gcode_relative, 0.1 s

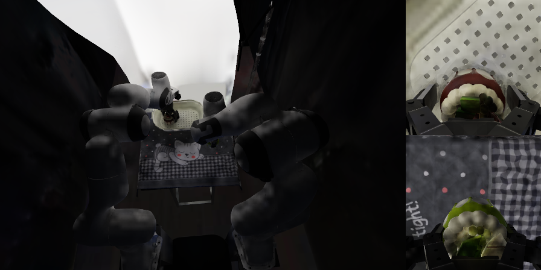R 431 -109 121, 0 0 -100, -100 -1 0, 54. L 658 119 36, -3 -2 -100, -64 -76 4, 80. Camera -163 -31 1105, 54 -3 -84, -8 -100 -2

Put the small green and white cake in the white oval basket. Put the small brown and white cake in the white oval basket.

T1 G91 G1 X10.3 Y5.3 Z0.0 A0.0 B0.0 C0.0 S13.5
T2 G91 G1 X-2.2 Y0.5 Z4.9 A0.0 B0.0 C0.0 S84.7
